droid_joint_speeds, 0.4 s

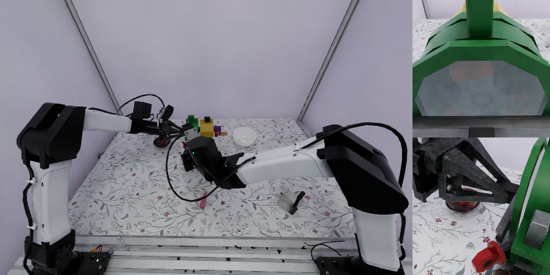R joints 64 121 81 18 31 11, 336 88 168, 80 49 -35, 52 -85 -1, 0. L joints -14 124 84 0 69 39, 448 130 161, 4 -97 -24, -100 -5 1, 16. Camera -74 2 598, 74 3 -67, 2 -100 -2

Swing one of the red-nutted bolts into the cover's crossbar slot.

[0.01, 0.09, 0.14, -0.05, 0.01, 0.00, 1.00, 0.00, 0.00, 0.00, 0.00, 0.00, 0.00, 1.00]
